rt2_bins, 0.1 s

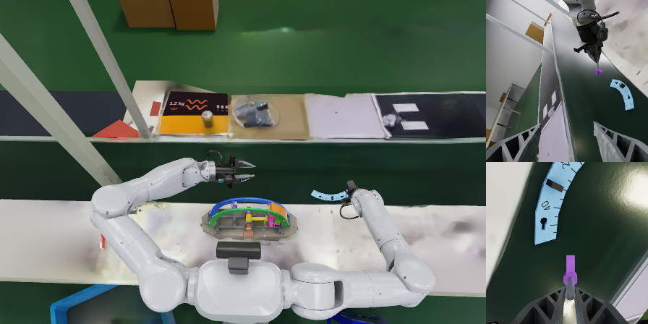R 471 -482 129, 61 -10 -79, 73 45 51, 5. L 456 -27 331, 19 -95 -24, -54 10 -84, 39. Camera -124 -32 1317, 53 4 -85, 3 -100 -2

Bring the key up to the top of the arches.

0 128 132 130 132 127 127 255 128 125 128 130 131 128 132
